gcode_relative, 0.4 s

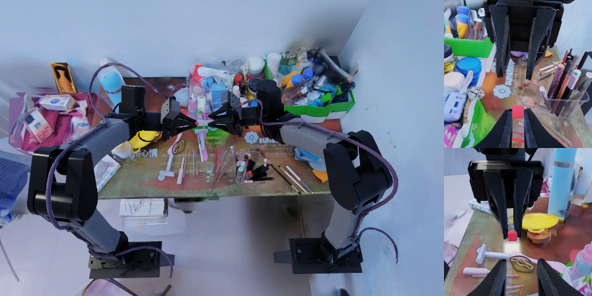R 371 33 199, 3 98 -21, 100 -5 -5, 23. L 364 97 193, 5 -97 -23, -99 -7 8, 8. Camera -23 13 854, 42 -1 -91, -2 -100 0

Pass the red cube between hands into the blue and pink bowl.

T1 G91 G1 X-0.2 Y0.3 Z-0.1 A0.2 B0.3 C0.1 S23.5
T2 G91 G1 X0.6 Y-4.1 Z-4.9 A-0.2 B-0.4 C-1.0 S0.0
